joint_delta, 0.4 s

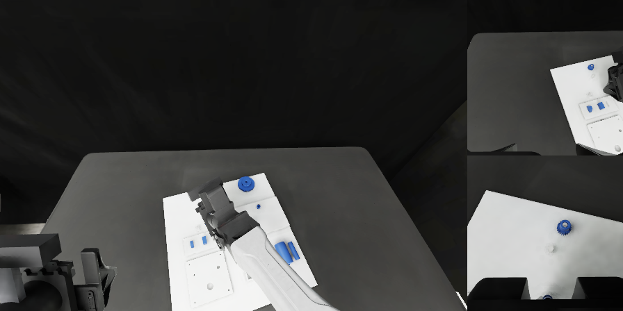R joints 29 135 110 -26 0 0, 498 31 29, 54 31 -78, 49 -87 -1, 11. L joints -1 72 72 -40 0 1, 341 243 228, 76 -2 -65, -3 -100 0, 74. Camera 269 -7 642, 63 -4 -77, -6 -100 1

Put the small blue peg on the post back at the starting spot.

R501510505496501500517
